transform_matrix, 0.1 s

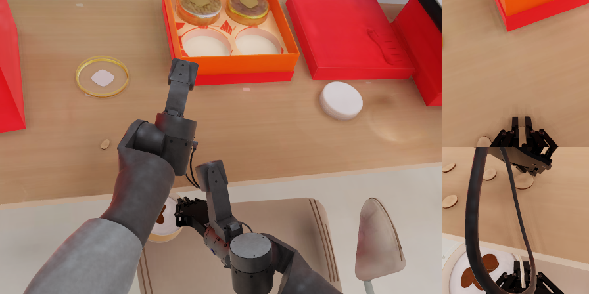R 482 -44 -56, 77 9 -63, 0 -99 -14, 4. L 604 -64 12, 49 -31 -82, -54 -84 -1, 9. Camera 209 148 708, 41 -36 -84, -43 -89 18
right matrix: 0.638 0.001 0.770 0.482 -0.105 -0.991 0.088 -0.044 0.763 -0.136 -0.632 -0.056; gripper: 0.004
left matrix: 0.685 -0.544 0.485 0.604 -0.448 -0.839 -0.309 -0.064 0.575 -0.006 -0.818 0.012; gripper: 0.009

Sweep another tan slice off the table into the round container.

right matrix: 0.638 0.002 0.770 0.482 -0.103 -0.991 0.088 -0.044 0.763 -0.135 -0.632 -0.056; gripper: 0.000
left matrix: 0.689 -0.544 0.478 0.580 -0.447 -0.839 -0.311 -0.051 0.570 0.001 -0.821 0.010; gripper: 0.010
